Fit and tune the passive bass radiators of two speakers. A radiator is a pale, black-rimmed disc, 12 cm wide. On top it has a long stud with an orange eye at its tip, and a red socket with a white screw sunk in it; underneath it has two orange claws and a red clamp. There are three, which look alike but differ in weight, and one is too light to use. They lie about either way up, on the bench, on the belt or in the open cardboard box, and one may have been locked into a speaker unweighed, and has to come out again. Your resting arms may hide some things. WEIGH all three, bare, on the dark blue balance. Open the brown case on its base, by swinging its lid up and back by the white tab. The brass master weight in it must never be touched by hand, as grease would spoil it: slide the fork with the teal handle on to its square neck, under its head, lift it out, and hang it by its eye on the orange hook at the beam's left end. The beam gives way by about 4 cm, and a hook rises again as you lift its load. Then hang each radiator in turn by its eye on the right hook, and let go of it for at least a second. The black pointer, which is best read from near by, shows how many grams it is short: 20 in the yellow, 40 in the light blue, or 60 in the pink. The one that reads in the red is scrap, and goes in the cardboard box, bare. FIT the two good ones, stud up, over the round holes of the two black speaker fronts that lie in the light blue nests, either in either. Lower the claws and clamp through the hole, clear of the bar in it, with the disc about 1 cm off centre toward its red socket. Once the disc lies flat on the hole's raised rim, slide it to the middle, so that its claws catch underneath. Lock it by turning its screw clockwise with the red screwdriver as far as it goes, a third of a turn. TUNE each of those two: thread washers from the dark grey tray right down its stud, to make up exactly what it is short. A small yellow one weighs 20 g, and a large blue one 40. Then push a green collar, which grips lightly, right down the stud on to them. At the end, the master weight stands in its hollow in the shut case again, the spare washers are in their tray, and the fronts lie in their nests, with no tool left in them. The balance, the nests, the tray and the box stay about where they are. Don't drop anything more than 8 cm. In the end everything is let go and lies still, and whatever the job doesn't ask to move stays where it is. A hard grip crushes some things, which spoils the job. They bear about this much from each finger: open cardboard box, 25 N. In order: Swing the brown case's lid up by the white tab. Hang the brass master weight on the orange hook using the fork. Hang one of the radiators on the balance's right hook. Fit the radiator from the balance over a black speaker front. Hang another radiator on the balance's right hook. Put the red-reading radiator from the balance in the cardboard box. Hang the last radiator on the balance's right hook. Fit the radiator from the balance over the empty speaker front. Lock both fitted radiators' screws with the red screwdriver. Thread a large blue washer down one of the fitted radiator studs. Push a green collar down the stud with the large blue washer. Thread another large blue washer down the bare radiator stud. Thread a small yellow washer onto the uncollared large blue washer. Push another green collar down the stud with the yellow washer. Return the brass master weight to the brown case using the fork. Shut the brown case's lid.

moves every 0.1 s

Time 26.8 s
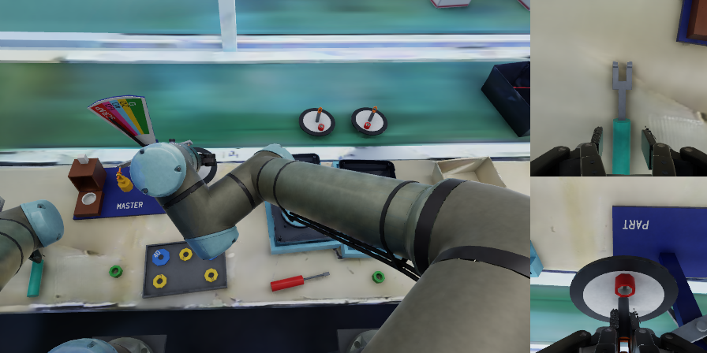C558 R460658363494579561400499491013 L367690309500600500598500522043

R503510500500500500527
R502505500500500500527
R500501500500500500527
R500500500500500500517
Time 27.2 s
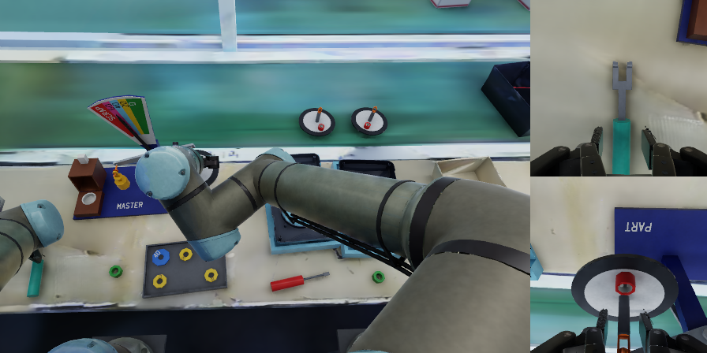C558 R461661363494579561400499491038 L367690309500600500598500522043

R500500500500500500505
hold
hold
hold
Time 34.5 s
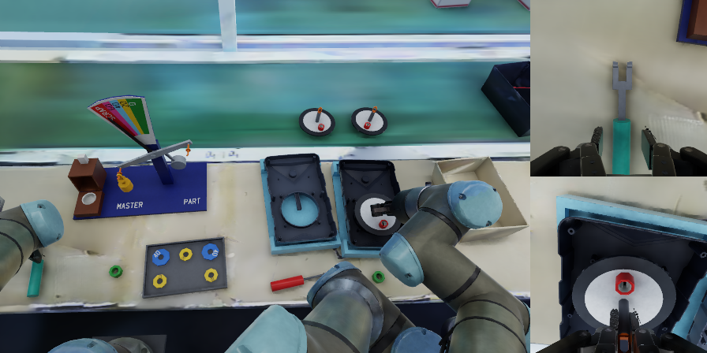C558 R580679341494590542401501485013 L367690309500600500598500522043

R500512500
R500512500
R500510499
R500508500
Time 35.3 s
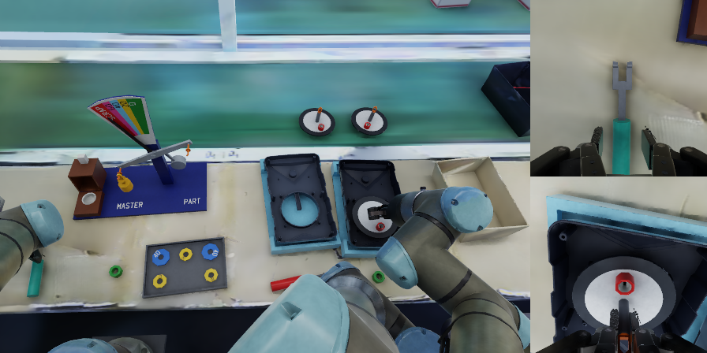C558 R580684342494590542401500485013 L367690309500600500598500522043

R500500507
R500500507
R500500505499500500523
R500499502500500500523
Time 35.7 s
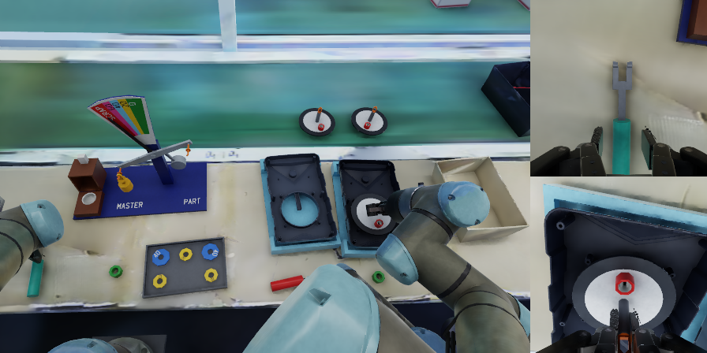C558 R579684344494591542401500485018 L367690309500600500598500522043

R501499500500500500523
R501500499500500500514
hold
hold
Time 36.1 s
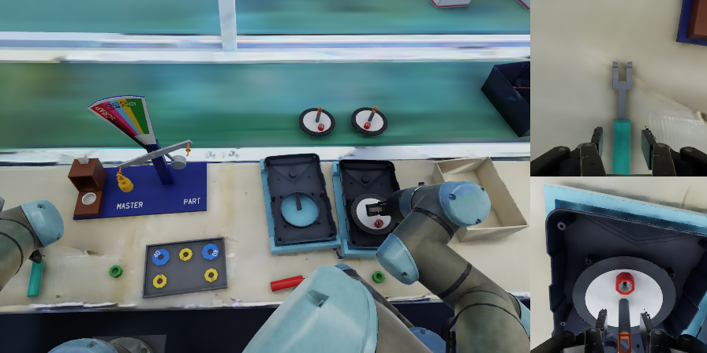C558 R579684344494591542401500485036 L367690309500600500598500522043

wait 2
R501489495
R501477489
R502468486
R502470487
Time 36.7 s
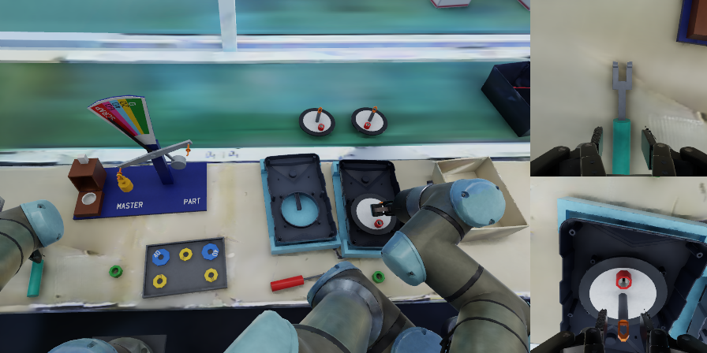C558 R580676340494591541401500485037 L367690309500600500598500522043

R502481493
R501491497
hold
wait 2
R498489507501500500500
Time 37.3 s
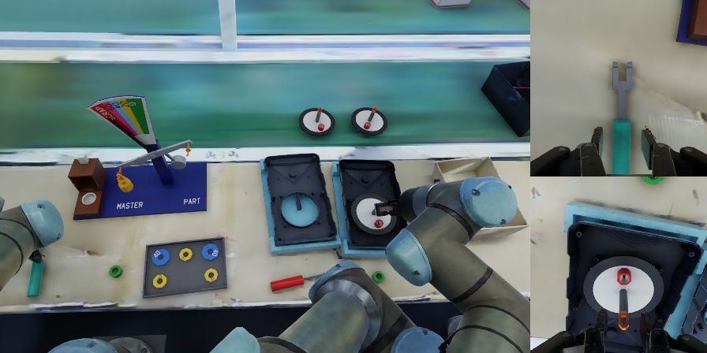C558 R580673339494591542401500485037 L367690309500600500598500522043

R496479513502499500500
R489484537503498500500
R483499554503497501500
R477512571503496501500
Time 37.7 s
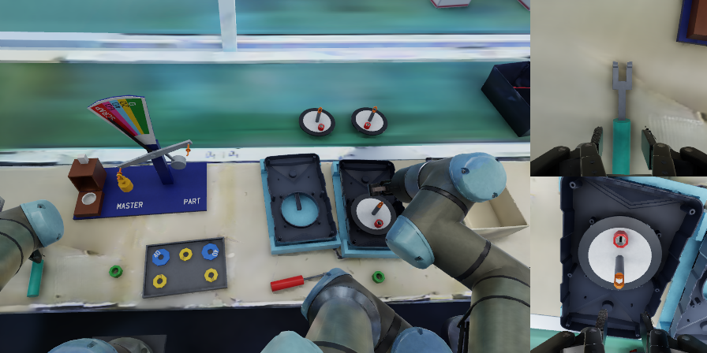C558 R576669353492589545402500482037 L367690309500600500598500522043

R478512573503497501500
R477514575503497501500
R478513574503497501500
R478513574503496501500
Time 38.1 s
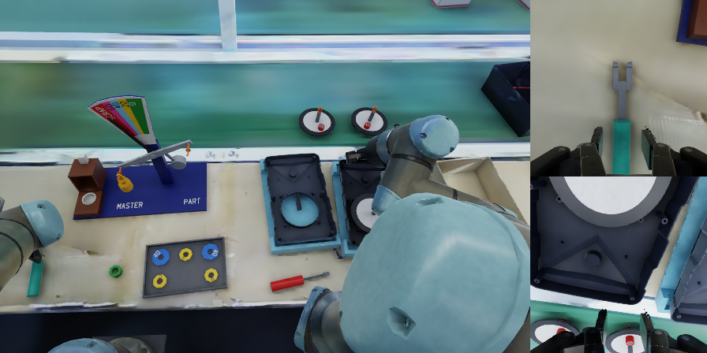C558 R567673380489587548402500478037 L367690309500600500598500522043

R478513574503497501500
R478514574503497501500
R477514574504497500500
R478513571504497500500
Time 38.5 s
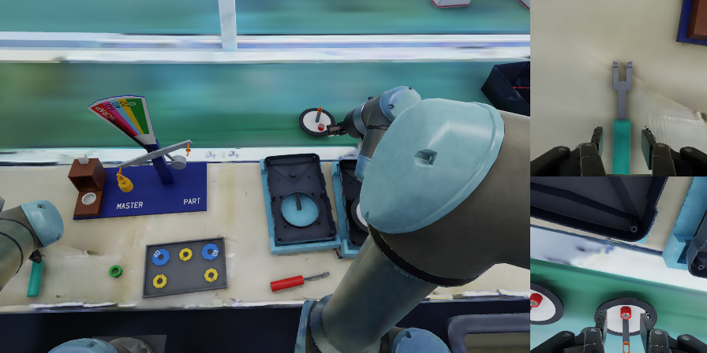C558 R558678406486585551403500474037 L367690309500600500598500522043

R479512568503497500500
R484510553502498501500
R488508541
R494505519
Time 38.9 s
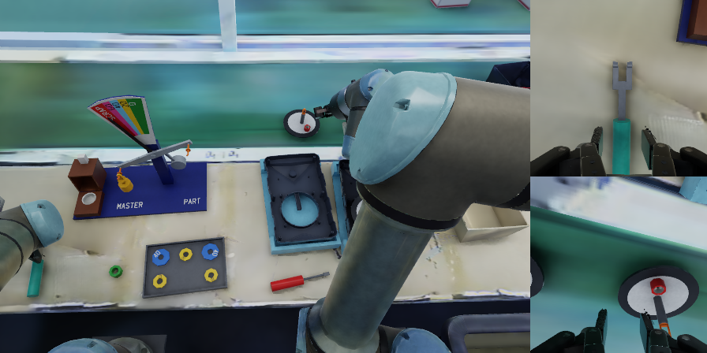C558 R552681424484583553404500472037 L367690309500600500598500522043

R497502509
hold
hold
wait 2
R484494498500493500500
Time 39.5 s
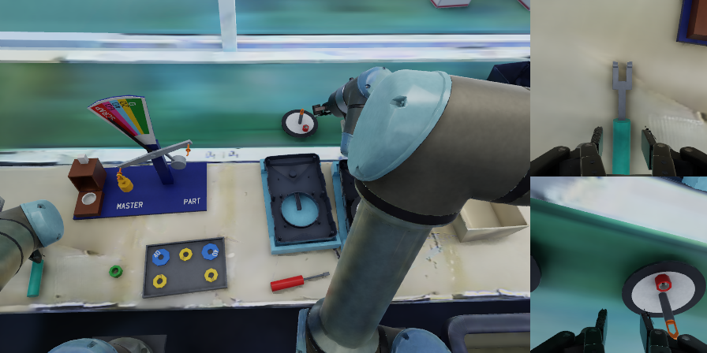C558 R551681425484583553404500472037 L367690309500600500598500522043

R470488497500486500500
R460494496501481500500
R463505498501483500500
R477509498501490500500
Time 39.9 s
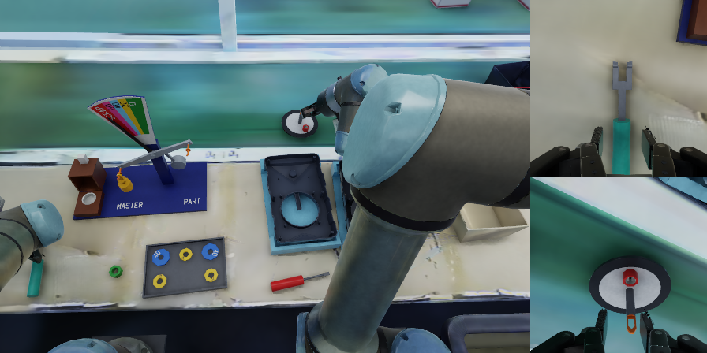C558 R539681423474583549412500453037 L367690309500600500598500522043

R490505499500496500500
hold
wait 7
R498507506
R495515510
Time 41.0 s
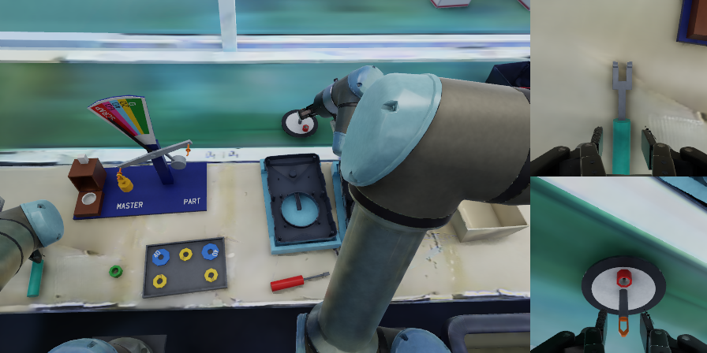C558 R538682424473583549412500452037 L367690309500600500598500522043

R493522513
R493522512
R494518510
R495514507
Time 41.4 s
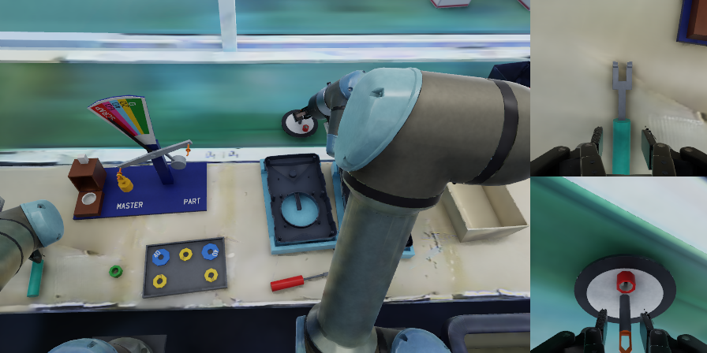C558 R536689428473583549412500452037 L367690309500600500598500522043

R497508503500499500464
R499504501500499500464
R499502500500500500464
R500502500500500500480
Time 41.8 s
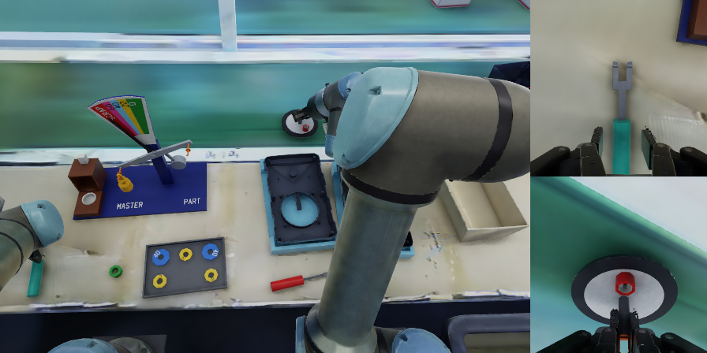C558 R535690429473583549413500451013 L367690309500600500598500522043

R500502500500500500487
R499502499499500500487
R500502499499500500488
R500502499
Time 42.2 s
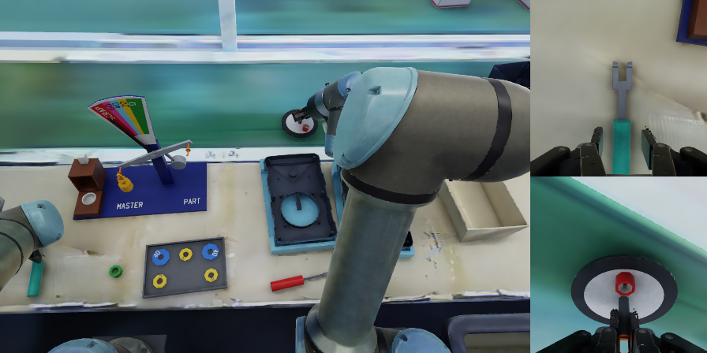C558 R535690429473583549413500451013 L367690309500600500598500522043

hold
R500502499
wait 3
R500502499
R500502499
R499488498
R498475496
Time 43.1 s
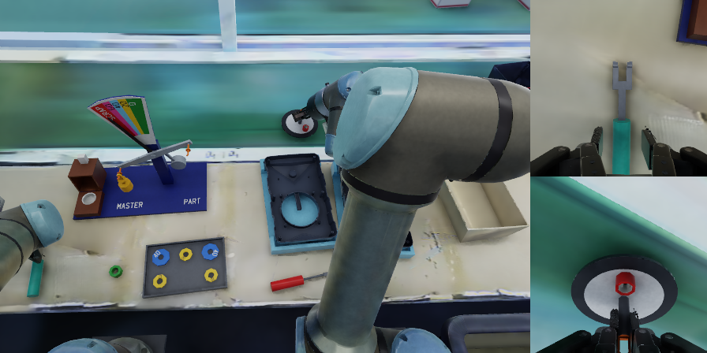C558 R535689429473583548413500451013 L367690309500600500598500522043

R492456483500503500490
R485448471501505500490
R478444456501507500490
R475445452501507500490
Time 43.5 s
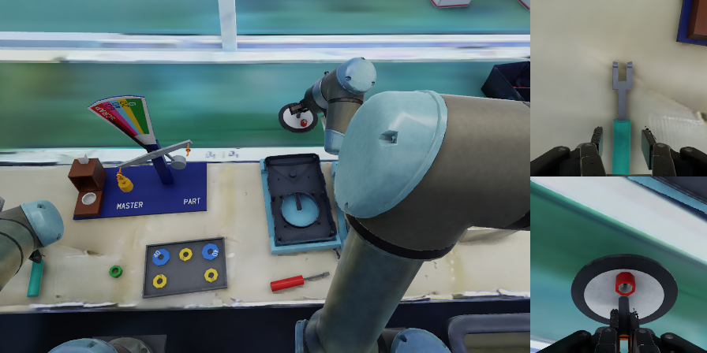C558 R531673420475583550410500455013 L367690309500600500598500522043

R469452448500508500490
R463458446500508500490
R455472445500508500490
R451481444501508500490
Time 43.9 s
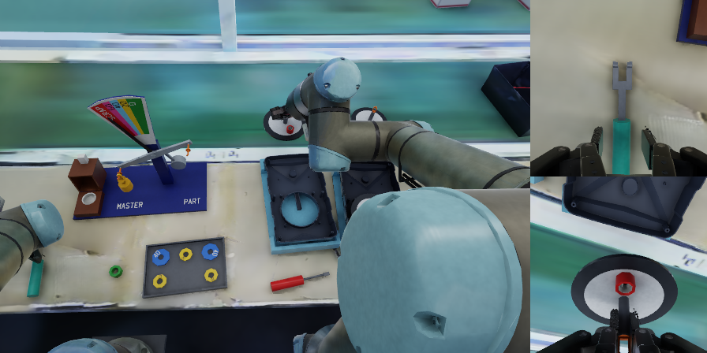C558 R517658398481583552406500466013 L367690309500600500598500522043

R447492445500508500490
R446496445501508500490
R445499446500507500490
R444499446501507500490
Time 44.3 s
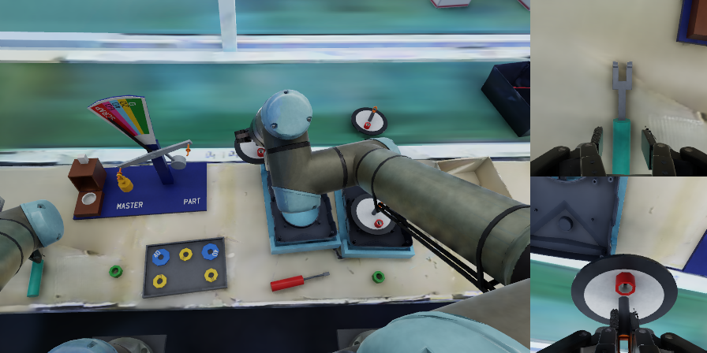C558 R498657378486583554403500475013 L367690309500600500598500522043

R445498446500507500490
R444499445501508500490
R444499448500508500490
R441499452501507500490
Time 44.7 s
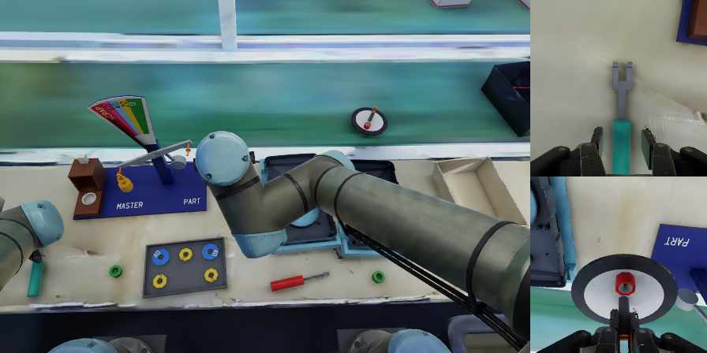C558 R478656358491583555401500484013 L367690309500600500598500522043

R444499472500506500490
R446500489500506500490
R463499509500504500490
R478500515
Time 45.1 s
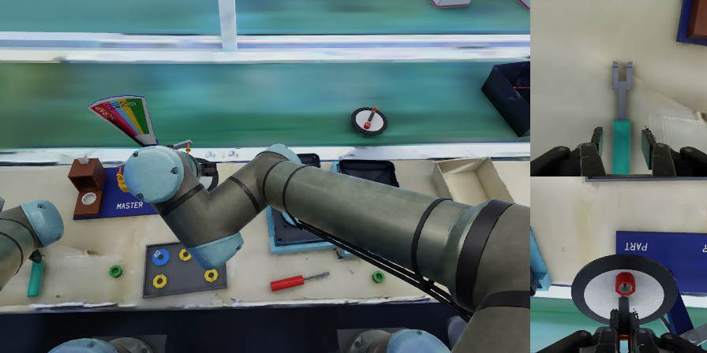C558 R462656354495583556400500490013 L367690309500600500598500522043

R494500513
R497500507
R500500500
hold
R500498504
R499497507
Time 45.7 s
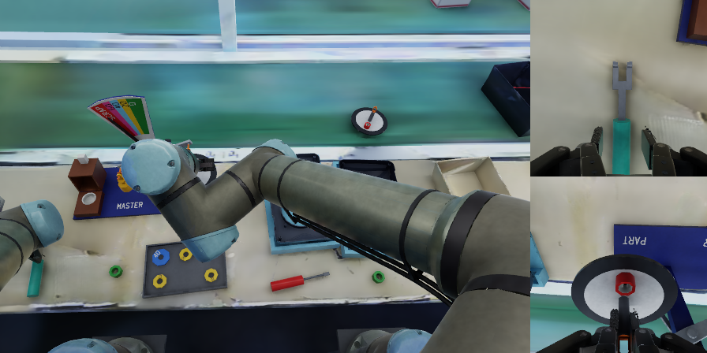C558 R460656357495583556400500490013 L367690309500600500598500522043

R499497511
R499500512
R500500513
R499500513
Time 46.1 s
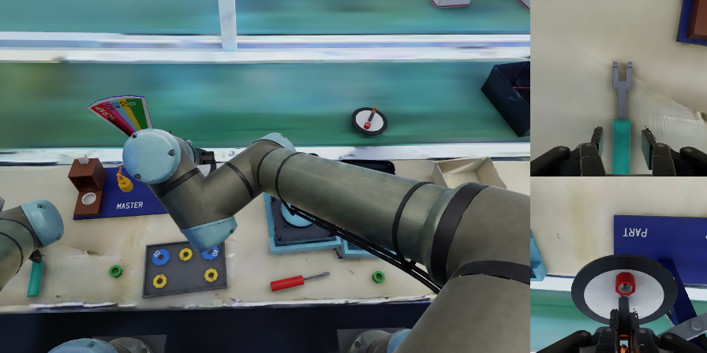C558 R460656361495583556400500490013 L367690309500600500598500522043

R500504509
R501510505
R503513501
R504515500
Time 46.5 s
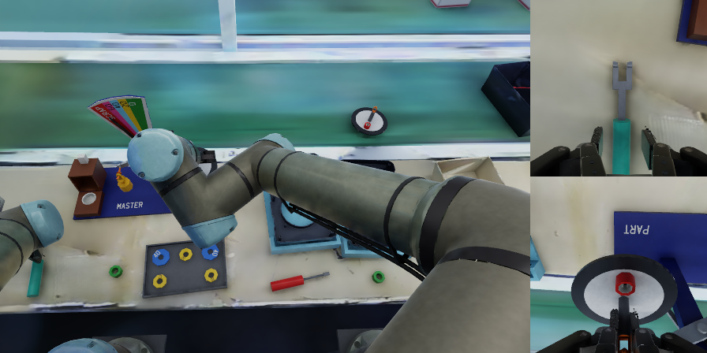C558 R460659363495583556400500490013 L367690309500600500598500522043

R503509500499500500527
R501505500499500500527
R500501500499500500527
R500499500500500500517
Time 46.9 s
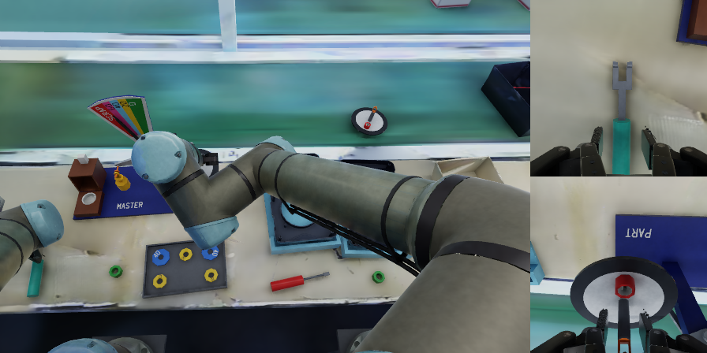C558 R461661363495583555400500490038 L367690309500600500598500522043

R500499500500500500505
hold
hold
hold
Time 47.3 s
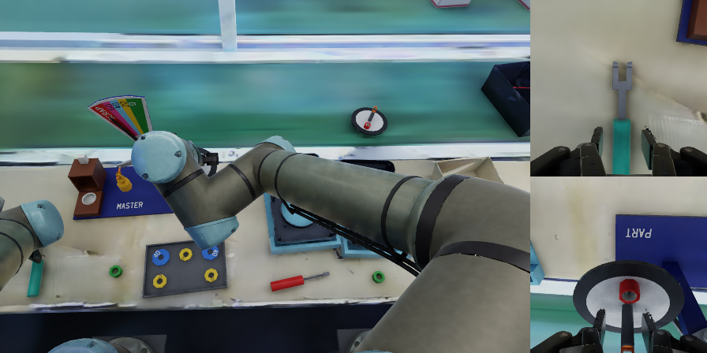C558 R461661363495583555400500490040 L367690309500600500598500522043

R500494496
R501488493
R501484489
R501484489
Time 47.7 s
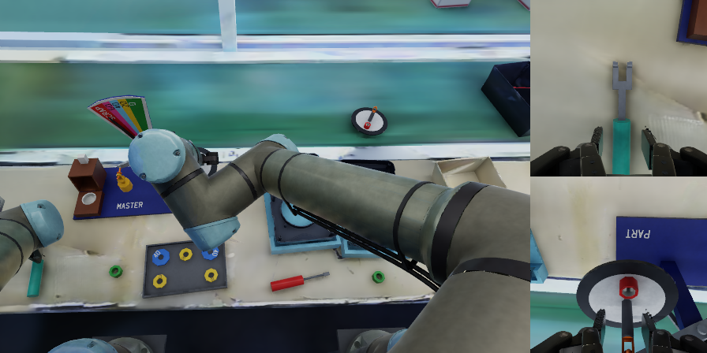C558 R461657361495583555400500490040 L367690309500600500598500522043

R500485489
R500485490
R500490494
R500495498
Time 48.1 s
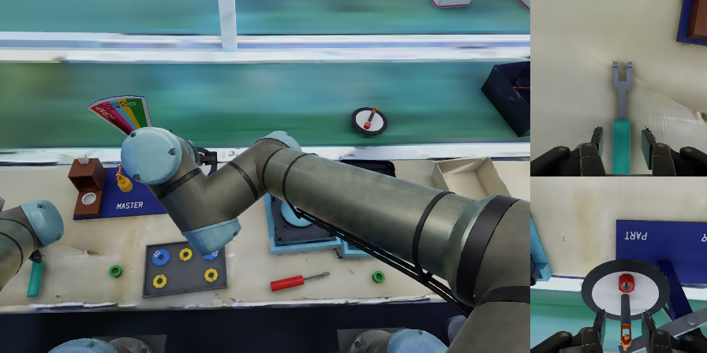C558 R461652357495583555400500490040 L367690309500600500598500522043

hold
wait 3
R498508507
R496515515
R496519517
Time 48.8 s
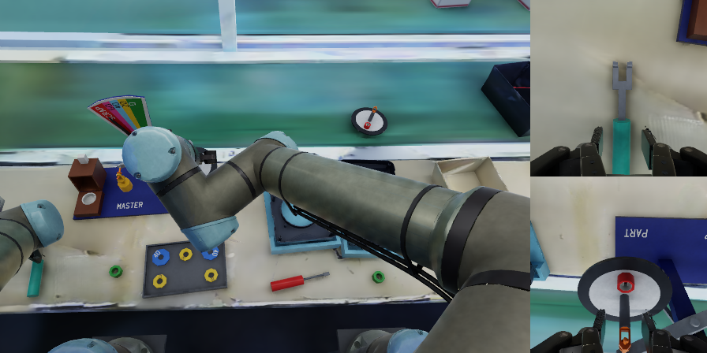C558 R461654360495583555400500490040 L367690309500600500598500522043

R498517513
R500510506501500500460
R500505503501500500460
R500502500500500500461
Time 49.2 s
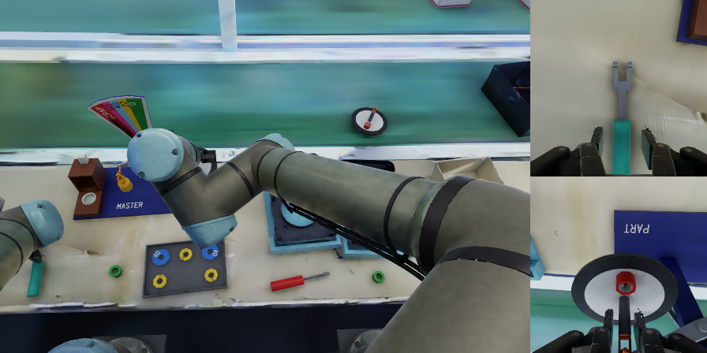C558 R460658363495583556400500491019 L367690309500600500598500522043

R500502499499500500477
R500502499499500500487
R500501499500500500487
R499500500500500500487
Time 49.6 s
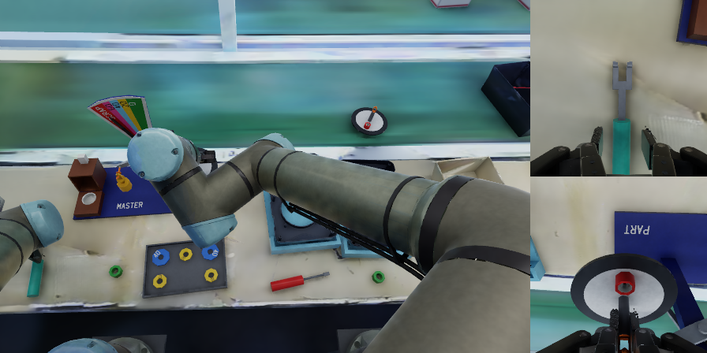C558 R460658363495583556400500491013 L367690309500600500598500522043

hold
R499496500
R499491500
R499491499
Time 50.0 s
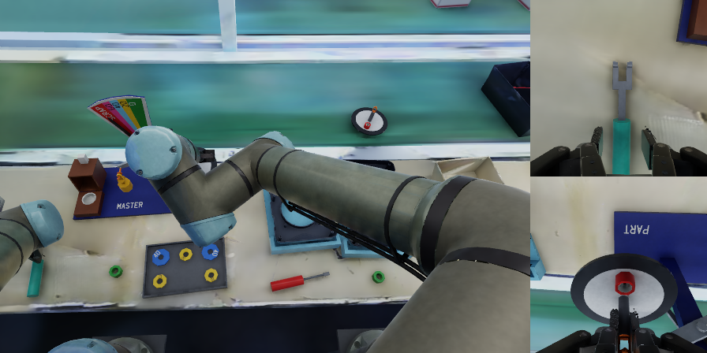C558 R460657363495583555400501491013 L367690309500600500598500522043

R499494498
R500498491
R501499485
R502499479
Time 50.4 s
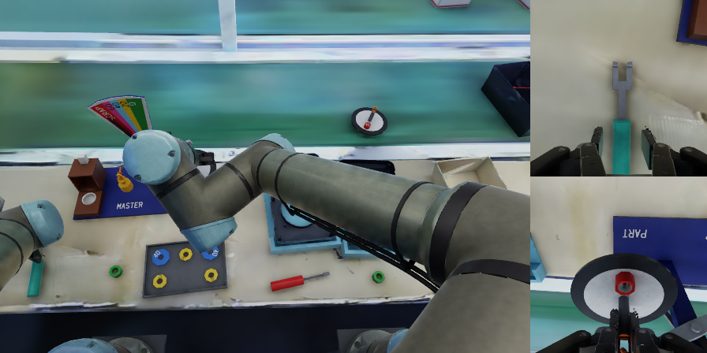C558 R460657359495583555400500491013 L367690309500600500598500522043

R502499478
R516498475
R530497474
R556495483
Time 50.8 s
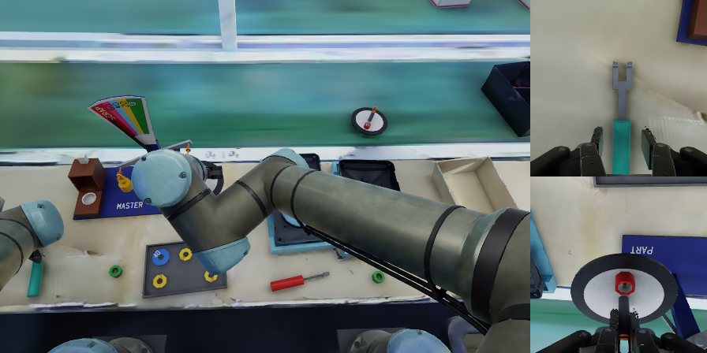C558 R467656351495583555400501490013 L367690309500600500598500522043

R571495494
R584494502
R583494502
R584494501
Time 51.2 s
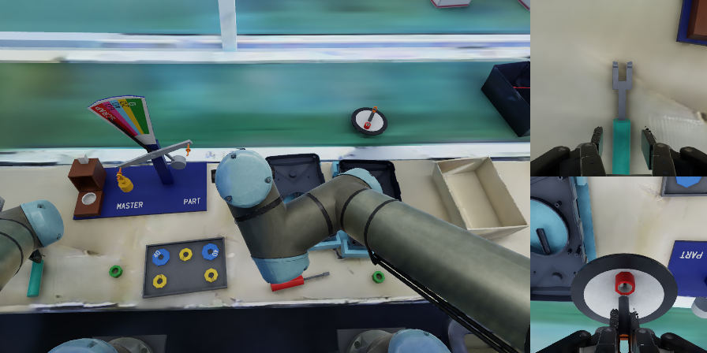C558 R492655351495583555400500490013 L367690309500600500598500522043

R583495501
R584496501
R584497501
R584498500
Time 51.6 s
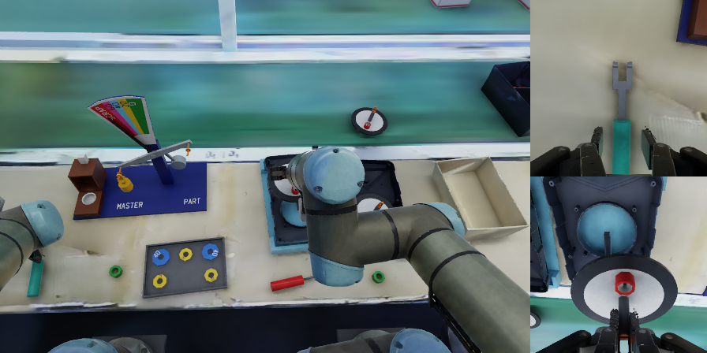C558 R526654352495583556400500490013 L367690309500600500598500522043

R584499500
R583500500
R584501501
R583502501
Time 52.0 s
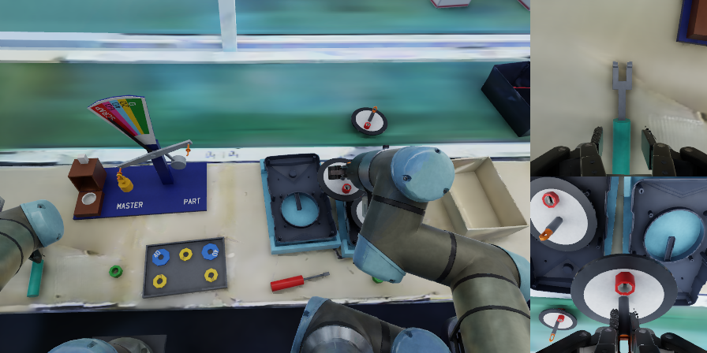C558 R552654353495583556400500490013 L367690309500600500598500522043

R584504500
R583505500
R584505500
R584505501500499500490
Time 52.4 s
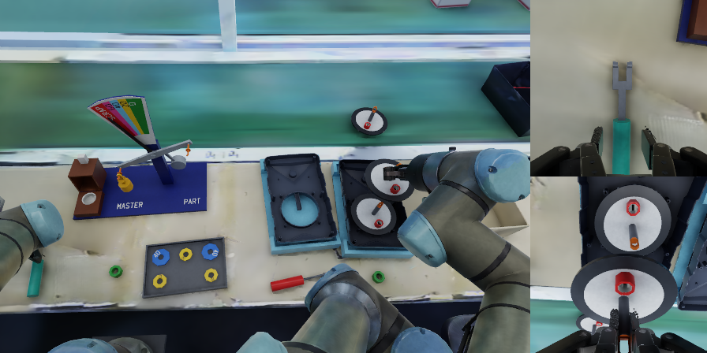C558 R585656355495583556400500490013 L367690309500600500598500522043

R584505500
R583506501
R584506500
R584506500
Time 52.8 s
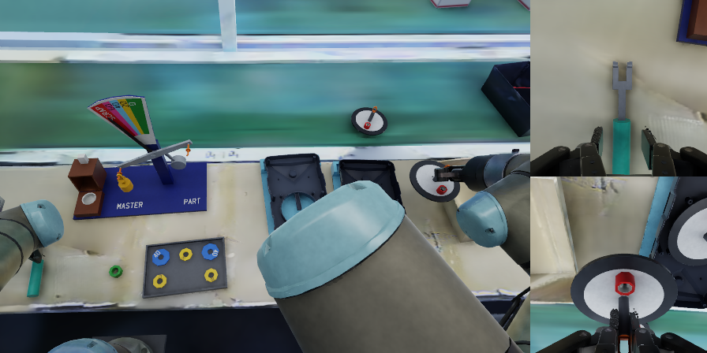C558 R615658356494583556401500490013 L367690309500600500598500522043

R584505500
R580506501
R578506501
R562504500
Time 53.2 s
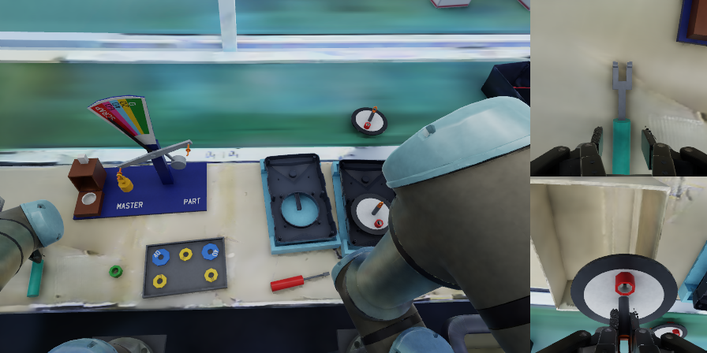C558 R644660357494583556401500490013 L367690309500600500598500522043

R548503499
R524502499
R511501500
hold
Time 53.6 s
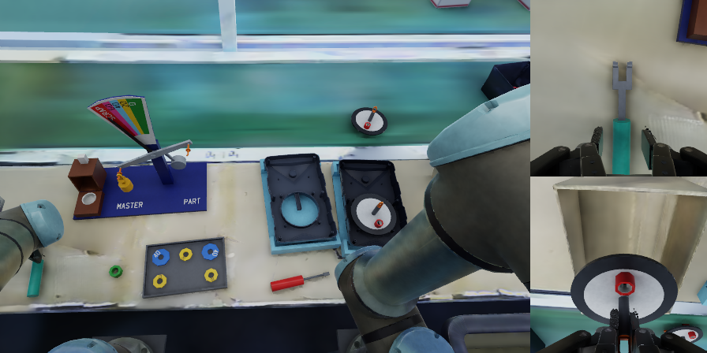C558 R652661357494583556401500490013 L367690309500600500598500522043

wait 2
R501514501
R501528502
R501545502
R500550501
